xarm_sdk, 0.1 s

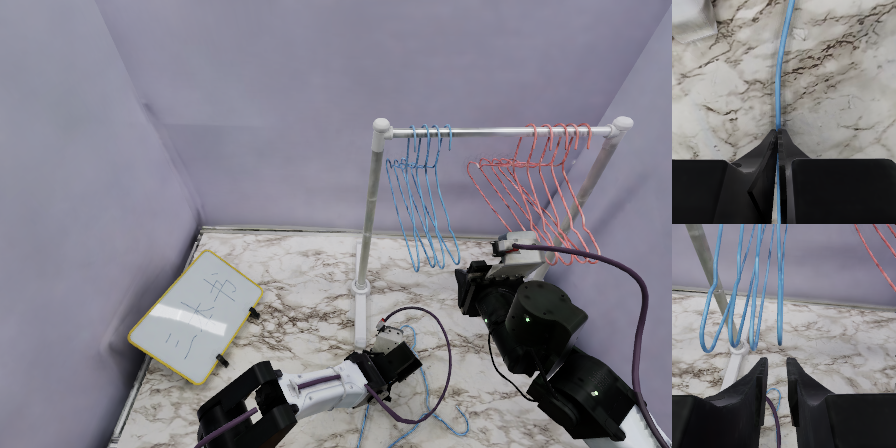R 324 -163 398, 98 12 -13, 12 -99 1, 18. L 260 -30 19, 50 -15 -86, -29 -96 -1, 3. Camera -47 62 896, 69 1 -72, 3 -100 1
right.set_servo_cartesian([324.0, -162.8, 398.4, 175.7, -82.4, 11.0])
right.set_gripper_position(168)
left.set_servo_cartesian([260.0, -29.6, 19.1, -179.5, -31.1, -17.3])
left.set_gripper_position(30)

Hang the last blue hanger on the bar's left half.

right.set_servo_cartesian([309.0, -161.2, 350.9, 134.0, -81.0, 55.7])
right.set_gripper_position(210)
left.set_servo_cartesian([263.7, -28.4, 57.5, -180.5, -31.9, -18.7])
left.set_gripper_position(0)
